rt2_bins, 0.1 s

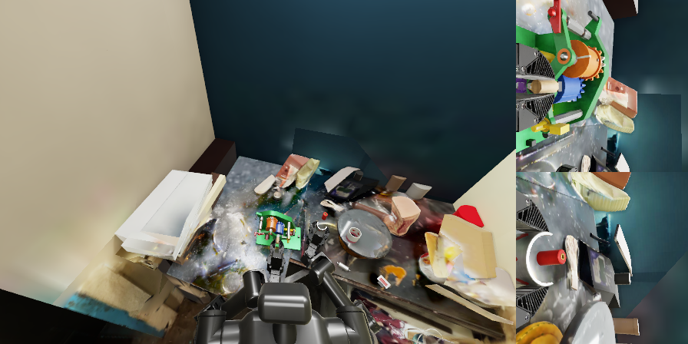R 556 -313 84, 83 -53 -18, -54 -84 -7, 59. L 416 -30 164, 95 -17 -26, -17 -99 0, 16. Camera -75 76 1192, 70 -1 -71, -2 -100 0

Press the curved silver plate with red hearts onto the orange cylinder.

0 123 133 135 126 121 141 210 128 128 128 128 128 128 255
